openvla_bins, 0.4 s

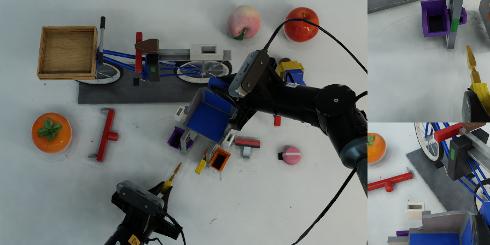R 67 -67 826, -74 -22 64, 50 -81 31, 14. L -39 135 902, 44 -53 72, 87 46 -20, 11. Camera 934, 0 -34 -94

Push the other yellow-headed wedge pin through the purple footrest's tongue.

128 128 129 128 130 129 0 131 120 131 129 129 128 0
